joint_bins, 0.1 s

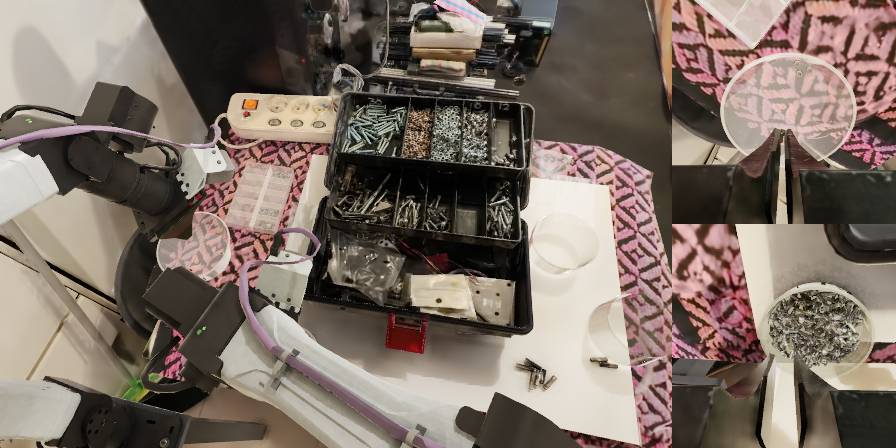R joints 71 116 92 -54 12 75, 144 94 70, 27 12 -95, -7 -99 -15, 15. L joints -6 89 68 -55 13 41, 295 266 109, 21 -25 -95, -75 -66 1, 4. Camera 80 -86 646, 43 19 -88, 21 -97 -11

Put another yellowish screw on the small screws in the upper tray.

128 128 128 128 128 128 47 128 128 128 128 128 128 0
